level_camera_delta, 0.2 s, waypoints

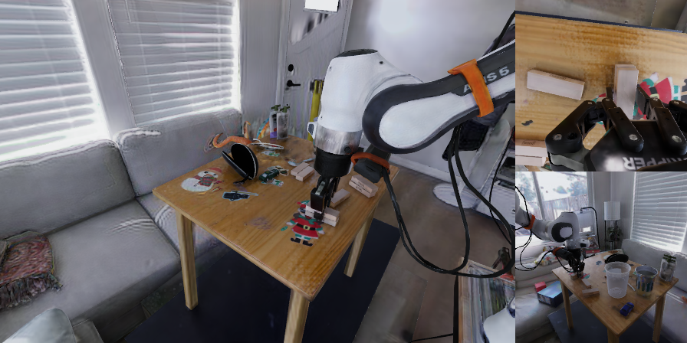R 162 382 476, -1 100 1, -54 1 -84, 38. Camera 404, 1 50 86, 100 -2 0

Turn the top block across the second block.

R501490499499500499501
